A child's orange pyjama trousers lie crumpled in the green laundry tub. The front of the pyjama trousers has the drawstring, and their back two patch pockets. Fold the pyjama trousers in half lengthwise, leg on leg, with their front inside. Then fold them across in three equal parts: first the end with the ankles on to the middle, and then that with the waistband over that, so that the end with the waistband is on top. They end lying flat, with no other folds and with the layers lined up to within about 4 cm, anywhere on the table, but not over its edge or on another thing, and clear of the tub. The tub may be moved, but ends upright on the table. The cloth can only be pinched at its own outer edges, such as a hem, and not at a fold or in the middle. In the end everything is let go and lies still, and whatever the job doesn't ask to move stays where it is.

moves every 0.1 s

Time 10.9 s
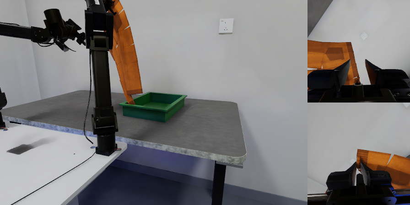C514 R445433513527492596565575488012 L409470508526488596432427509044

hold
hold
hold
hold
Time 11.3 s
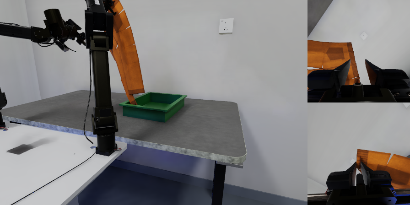C514 R445433513527492596565575488012 L409470508526488596432427509044

hold
hold
hold
hold
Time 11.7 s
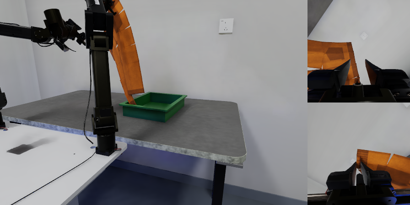C514 R445433513527492596565575488012 L409470508526488596432427509044

hold
hold
hold
hold
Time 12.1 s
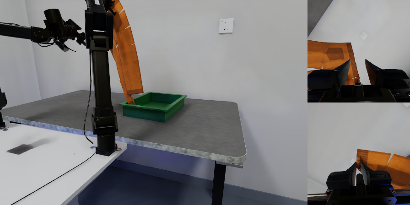C514 R445433513527492596565575488012 L409470508526488596432427509044

hold
hold
hold
hold
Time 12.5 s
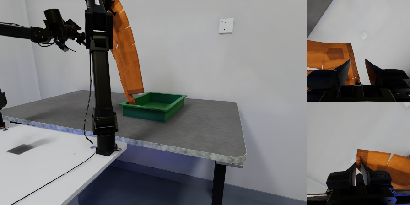C514 R445433513527492596565575488012 L409470508526488596432427509044

hold
hold
hold
hold
